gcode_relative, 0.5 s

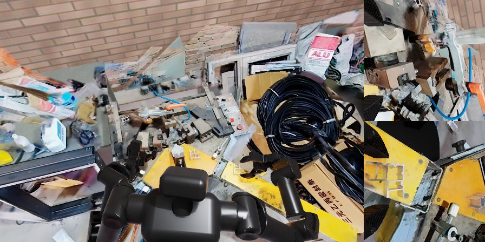R 327 -337 44, 2 56 -83, 100 -4 0, 75. L 377 226 170, 80 -12 -58, -16 -99 -1, 105. Camera -111 1 1328, 50 3 -87, 8 -100 1

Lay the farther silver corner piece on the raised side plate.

T1 G91 G1 X0.3 Y8.3 Z-12.4 A0.0 B0.0 C0.0 S74.5
